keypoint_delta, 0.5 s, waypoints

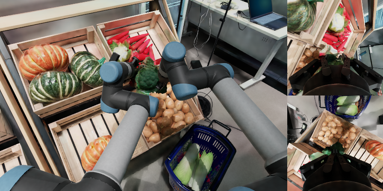R 93 588 634, -4 91 42, -53 33 -78, 1. L -47 557 708, 25 58 78, 49 -77 41, 49. Camera 1459, 0 73 69, 100 0 0

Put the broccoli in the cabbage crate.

R480515480491503493496499499 L487518480494509497499501497
